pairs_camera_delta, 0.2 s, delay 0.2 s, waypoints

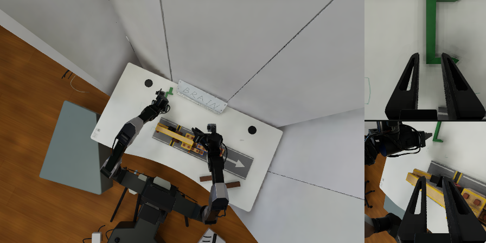R 72 45 1146, -50 -59 63, 76 5 65, 24. L -134 -128 1393, 15 -38 91, 95 31 -3, 30. Camera 1430, 0 -11 -99

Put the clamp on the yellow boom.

R: position x=+0 y=+1 z=-2 rotation rx=+0.0 ry=-0.2 rz=+0.0 grip=-1 | L: position x=+3 y=-1 z=+29 rotation rx=-0.1 ry=+0.6 rz=+0.1 grip=-2
